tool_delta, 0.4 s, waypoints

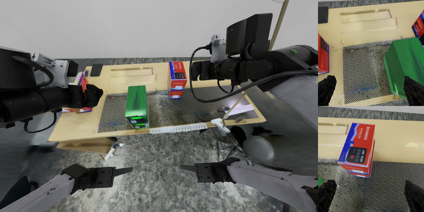R 189 258 346, -12 62 77, 99 1 15, 94. L -257 257 222, 7 64 76, 100 -1 -8, 94. Camera 566, 1 85 53, 100 -1 0

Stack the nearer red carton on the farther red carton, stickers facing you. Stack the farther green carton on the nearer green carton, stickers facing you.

R494500502500497499501 L500500500500500500501
